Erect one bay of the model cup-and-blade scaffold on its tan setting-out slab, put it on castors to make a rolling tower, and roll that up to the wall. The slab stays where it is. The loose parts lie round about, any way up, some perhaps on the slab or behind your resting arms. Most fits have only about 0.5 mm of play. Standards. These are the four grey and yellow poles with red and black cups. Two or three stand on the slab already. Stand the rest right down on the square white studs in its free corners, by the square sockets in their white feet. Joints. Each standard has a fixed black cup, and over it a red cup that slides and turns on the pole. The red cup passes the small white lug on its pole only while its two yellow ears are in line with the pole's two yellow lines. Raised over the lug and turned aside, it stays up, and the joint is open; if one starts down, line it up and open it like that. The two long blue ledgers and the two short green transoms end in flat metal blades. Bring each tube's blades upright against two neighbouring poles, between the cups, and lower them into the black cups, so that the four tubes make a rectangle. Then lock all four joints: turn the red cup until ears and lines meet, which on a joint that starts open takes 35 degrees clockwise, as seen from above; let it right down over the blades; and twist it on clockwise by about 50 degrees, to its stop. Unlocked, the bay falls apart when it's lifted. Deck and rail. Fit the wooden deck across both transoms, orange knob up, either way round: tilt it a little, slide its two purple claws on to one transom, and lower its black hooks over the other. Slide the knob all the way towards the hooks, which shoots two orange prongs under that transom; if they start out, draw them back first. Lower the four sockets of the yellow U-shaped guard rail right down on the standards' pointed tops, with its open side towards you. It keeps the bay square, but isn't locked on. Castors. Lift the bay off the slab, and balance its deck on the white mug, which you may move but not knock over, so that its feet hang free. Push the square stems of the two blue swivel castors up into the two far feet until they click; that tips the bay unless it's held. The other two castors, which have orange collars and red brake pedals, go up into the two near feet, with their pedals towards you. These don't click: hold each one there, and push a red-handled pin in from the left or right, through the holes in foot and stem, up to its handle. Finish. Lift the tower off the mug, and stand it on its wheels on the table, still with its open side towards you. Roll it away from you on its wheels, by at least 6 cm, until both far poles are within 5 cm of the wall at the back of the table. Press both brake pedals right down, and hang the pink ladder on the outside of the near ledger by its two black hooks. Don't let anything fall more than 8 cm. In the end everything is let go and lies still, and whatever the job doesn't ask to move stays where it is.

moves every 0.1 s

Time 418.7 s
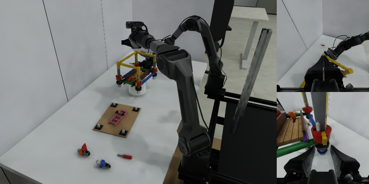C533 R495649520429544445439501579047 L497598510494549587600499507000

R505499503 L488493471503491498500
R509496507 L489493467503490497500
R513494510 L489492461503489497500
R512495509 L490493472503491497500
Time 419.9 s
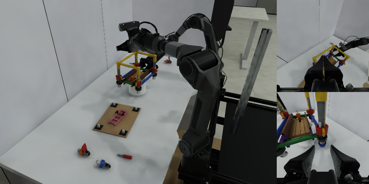C533 R501645525429543444438500579047 L489589477471546584593491536000

R504499502 L492505467496491495540
R503499501 L492508463494491495540
R502500501 L492509457493489494536
L493508468495492495517
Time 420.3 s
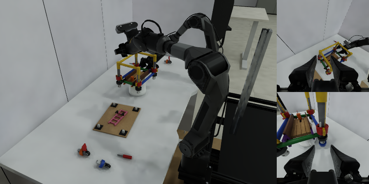C533 R502645525429544444438501579047 L487589467466551579589489545042

L493509467495491495505
L492509463494490494500
L492509457493489493500
L493508467494492495500
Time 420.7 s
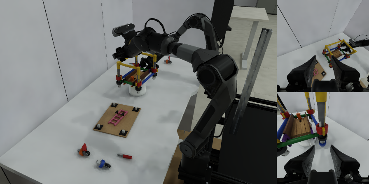C533 R502645525429544444439501579047 L484589454460557572582487556047

L494509467494492495500
L493509463494491494500
L492509457494489493500
L494508468495492495500
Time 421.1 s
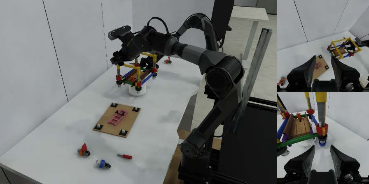C533 R502645525429544444439501579047 L482589442456563564575486565047

L495508468495492495500
L494508463494491495500
L492508456493489494500
L494507467495492495500
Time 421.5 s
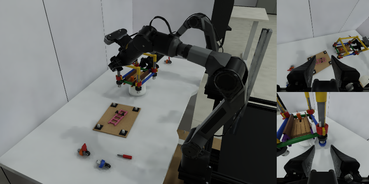C533 R502645525429544444439501579047 L480590430453569556567486573047

L494507468495492495500
L493505464495491495500
L492504458494489494500
L494502469495492496500
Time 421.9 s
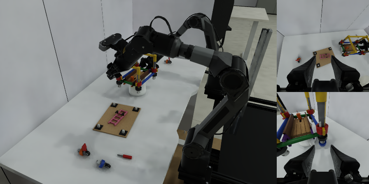C533 R502645525429544444439501579047 L478591418452574547557486581047

L495509470495493496500
L494516468494493495500
L492521462494491493500
L495519472495494494500
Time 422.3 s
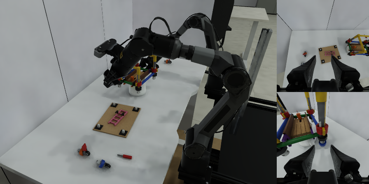C533 R502645525429544444439501579047 L476594407452579538548488587047

L496527476495495493500
L496535476495495492500
L495542473494494490500
L495534479495496492500
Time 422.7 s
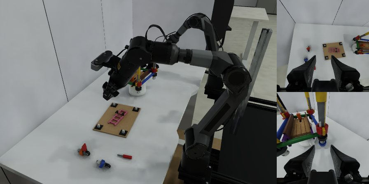C533 R502645525429544444439501579047 L476602400456584532542488590047

L494534480495496493500
L493537478495495493500
L492543474495494491500
L493535480496495493500
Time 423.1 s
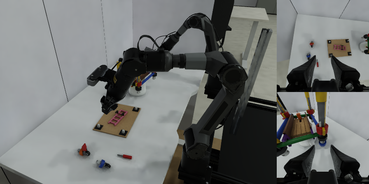C533 R502645525429544444439501579047 L475612393461589525536489593047

L493534480496495493500
L493537477495495493500
L493542474495494492500
L495534479496496493500
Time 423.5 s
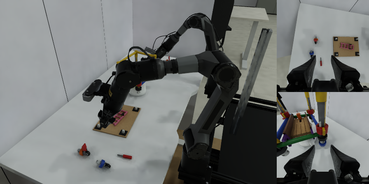C533 R502645525429544444439501579047 L473621386466592519529491595047

L496534479496495493500
L495537477495495493500
L495541475495494492500
L497535479496495493500
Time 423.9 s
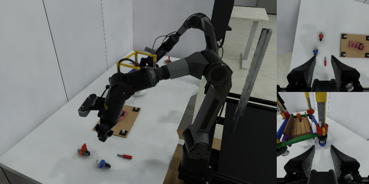C533 R502645525429544444439501579047 L472631379472595513523494597047

L498531482497496494500
L498527484497496494500
L498526485497496495500
L499524487498497495500
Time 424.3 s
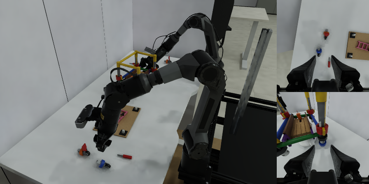C533 R502645525429544444439501579047 L471636375475596510520495598047

L500521489498497496500
L501518491498498496500
L501517492499498496500
L501517492499498496500
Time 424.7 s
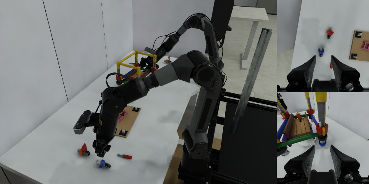C533 R502645525429544444439501579047 L470640373478597507517496598047

L501516492499498497500
L501516493499498497500
L502514494499499497500
L502512496
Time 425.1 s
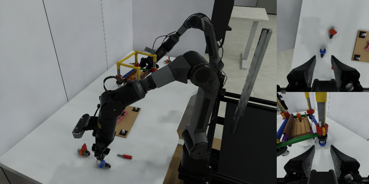C533 R502645525429544444439501579047 L470642371479598506516497599047

L503510497
L503509498
L503508498
L503509498
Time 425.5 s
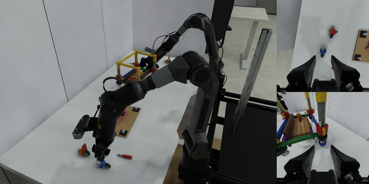C533 R502645525429544444439501579047 L470643371480598506516497599047

L502507498
L501504499
hold
hold
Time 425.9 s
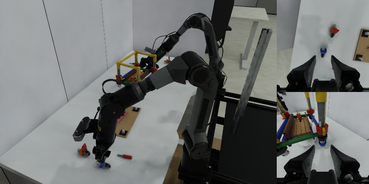C533 R502645525429544444439501579047 L470645370481598506515497599047

hold
L497515502499499500500
L495530503498497500500
L494535503497497500500
L494531504498497501500
